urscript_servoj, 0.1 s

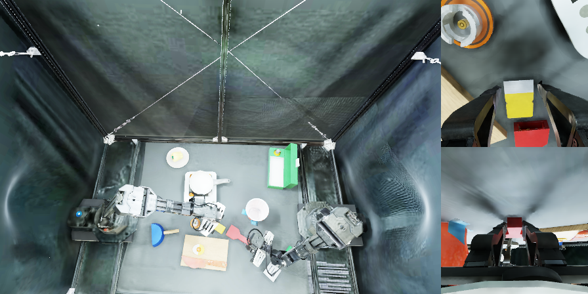R joints 38 14 52 -88 44 149, -79 -134 12, 37 64 -68, -86 52 1, 22. L joints 0 29 5 0 56 -149, -6 17 12, -1 0 -100, 85 -53 0, 43. Camera -206 16 1263, 43 -2 -90, 2 -100 3
servoj([0.6685, 0.2427, 0.9035, -1.5434, 0.7633, 2.6015]) # right
rq_move(165) # right
servoj([0.0058, 0.5047, 0.0813, 0.0014, 0.9813, -2.6021]) # left
rq_move(77) # left

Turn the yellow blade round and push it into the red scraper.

rq_move(255) # right
servoj([0.0345, 0.5083, 0.0784, 0.0105, 0.9844, -2.6051]) # left
rq_move(44) # left
